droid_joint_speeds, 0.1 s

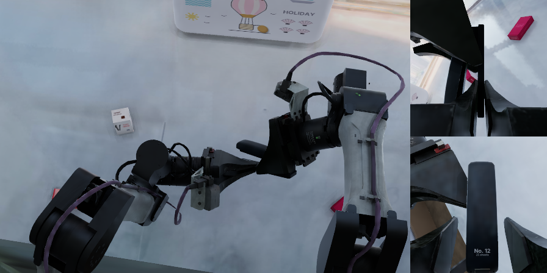R joints 0 135 121 -79 -51 -40, 422 -111 116, -3 77 -63, 62 -48 -62, 62. L joints -20 130 57 78 64 35, 409 -74 103, 9 -99 5, -75 -10 -65, 8. Camera 47 -45 1033, 41 7 -91, 16 -99 0

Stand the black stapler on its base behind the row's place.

[-0.01, 0.06, 0.08, -0.07, -0.05, -0.05, 0.76, 0.00, 0.00, 0.00, 0.00, 0.00, 0.00, 1.00]
